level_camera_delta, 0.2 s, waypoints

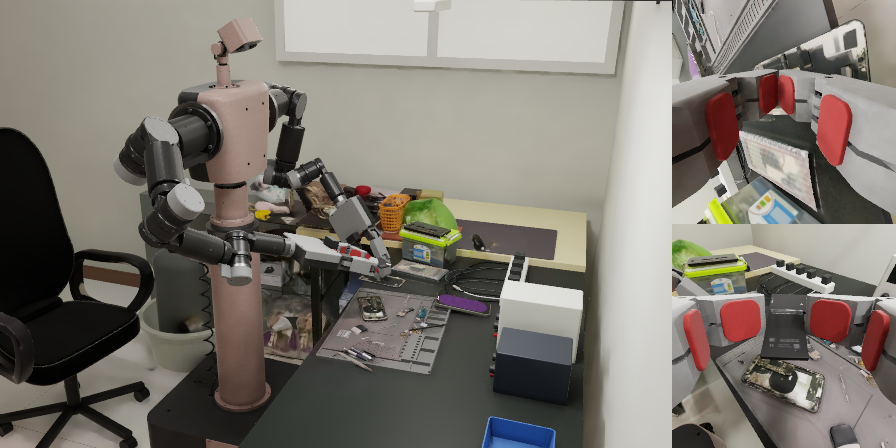R 103 717 1661, 83 33 45, 47 3 -88, 4. L 150 859 1868, 48 73 -49, -48 69 55, 13. Camera 868, 0 34 94, 100 0 0

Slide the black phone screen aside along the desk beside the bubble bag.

R500500500500500500496 L475502506500499501499
